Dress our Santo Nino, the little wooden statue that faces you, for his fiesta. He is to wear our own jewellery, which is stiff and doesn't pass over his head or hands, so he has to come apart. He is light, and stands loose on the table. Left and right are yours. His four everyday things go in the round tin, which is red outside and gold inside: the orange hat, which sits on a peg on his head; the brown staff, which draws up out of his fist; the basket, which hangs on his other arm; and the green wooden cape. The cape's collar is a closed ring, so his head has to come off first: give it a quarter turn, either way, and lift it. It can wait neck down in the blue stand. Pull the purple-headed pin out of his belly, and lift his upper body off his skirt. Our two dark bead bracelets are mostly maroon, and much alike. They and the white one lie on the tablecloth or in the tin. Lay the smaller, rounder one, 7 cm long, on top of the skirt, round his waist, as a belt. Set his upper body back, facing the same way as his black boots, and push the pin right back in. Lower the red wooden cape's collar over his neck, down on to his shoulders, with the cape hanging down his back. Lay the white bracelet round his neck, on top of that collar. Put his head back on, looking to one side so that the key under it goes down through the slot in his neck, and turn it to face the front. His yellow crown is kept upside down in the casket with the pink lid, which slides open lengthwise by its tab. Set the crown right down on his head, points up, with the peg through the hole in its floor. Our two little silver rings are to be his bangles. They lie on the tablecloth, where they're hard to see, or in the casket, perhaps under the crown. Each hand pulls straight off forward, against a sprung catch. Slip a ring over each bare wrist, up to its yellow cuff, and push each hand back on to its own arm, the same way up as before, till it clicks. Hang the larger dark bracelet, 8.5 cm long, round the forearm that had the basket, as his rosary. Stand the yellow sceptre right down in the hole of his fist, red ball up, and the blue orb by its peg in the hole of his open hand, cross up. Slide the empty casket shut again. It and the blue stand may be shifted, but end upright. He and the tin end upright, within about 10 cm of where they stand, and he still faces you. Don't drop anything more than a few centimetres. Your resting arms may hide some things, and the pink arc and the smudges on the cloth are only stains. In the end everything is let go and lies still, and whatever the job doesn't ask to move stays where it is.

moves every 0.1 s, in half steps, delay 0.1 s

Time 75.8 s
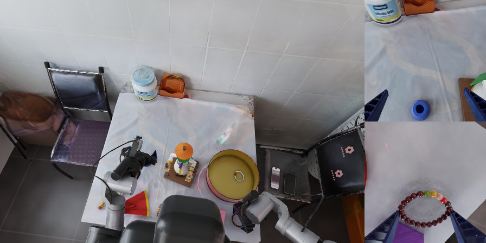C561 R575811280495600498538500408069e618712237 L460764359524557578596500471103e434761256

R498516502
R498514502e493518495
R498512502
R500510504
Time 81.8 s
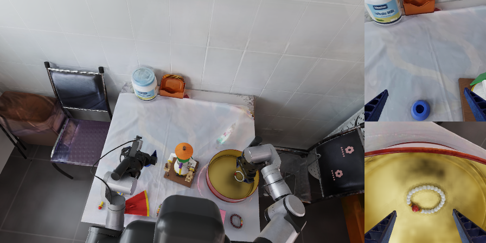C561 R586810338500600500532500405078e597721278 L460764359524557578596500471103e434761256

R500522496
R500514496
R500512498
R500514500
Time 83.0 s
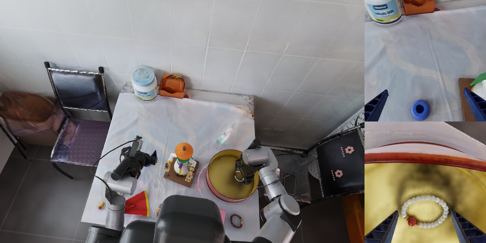C561 R586816338500600501534500406068e594724278 L460764359524557578596500471103e434761256

R500502498500500500488
R500502498500500500488
R500502498500500500488
R500502498500500500494
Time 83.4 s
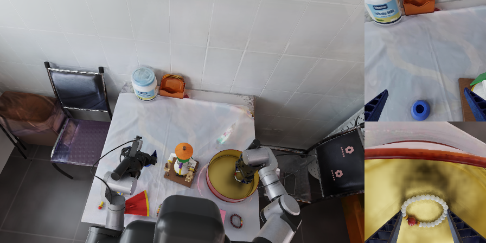C561 R586816338500600501534500406061e594724278 L460764359524557578596500471103e434761256

R502502498500500500494
R502502498500500500494
R500502498498502500504
hold
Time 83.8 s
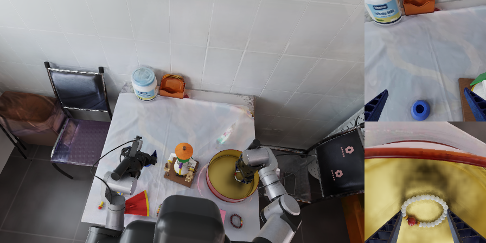C561 R586816338500600500534500406061e594724278 L460764359524557578596500471103e434761256

hold
hold
hold
R502456498
R502410496500498500500
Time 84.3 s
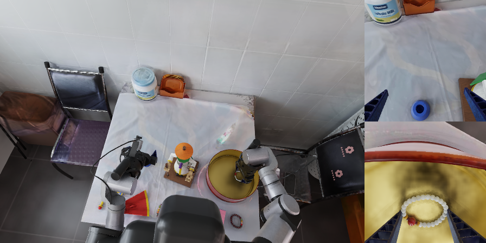C561 R586814336500600498533498406061e596722277 L460764359524557578596500471103e434761256

R510394481502488502500
R514404458498478502500
R516436442498482500500
R510458443502488502500
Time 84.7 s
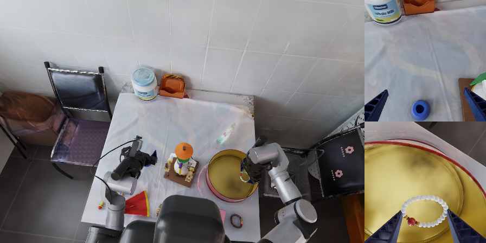C561 R589795329500600498542499409061e605715271 L460764359524557578596500471103e434761256

R509466437500488502500
R506478465500492502500
R504484463502494502500
R506480443502494502500
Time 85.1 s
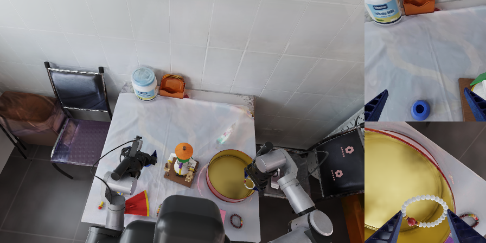C561 R591790319498600498547499412061e613710261 L460764359524557578596500471103e434761256

R511476432502494502500
R504486461
R506492459502496502500e514486460
R506492441502492504500
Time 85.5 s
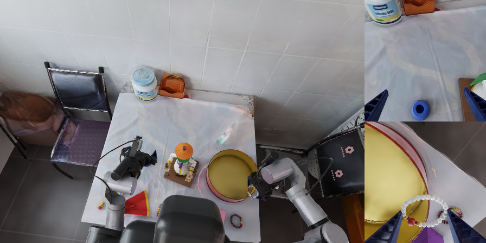C561 R592787308497600500550501413061e618704251 L460764359524557578596500471103e434761256

R509492429500490502500
R504494459
R502514464502490500500
R503532453504484500500
